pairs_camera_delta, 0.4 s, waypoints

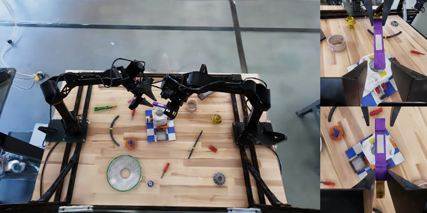R 50 3 915, -35 40 85, 41 -75 53, 16. L -36 -20 950, 74 60 30, -41 76 -51, 35. Camera 1024, 1 -42 -91

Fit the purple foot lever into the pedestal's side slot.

R: position x=+0 y=+0 z=+0 grip=-16 | L: position x=+6 y=+5 z=+3 rotation rx=+0.0 ry=-0.1 rz=-0.1 grip=-5
